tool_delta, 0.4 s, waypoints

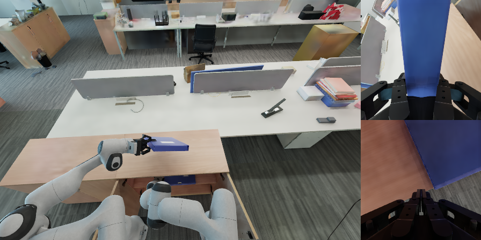R -220 1474 385, 7 94 32, 94 5 -34, 1. L -199 868 489, 74 56 38, -10 64 -76, 35. Camera 1558, -1 78 62, 100 2 0

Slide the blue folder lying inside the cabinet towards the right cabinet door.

R513495512501501499499 L500500500500500500465
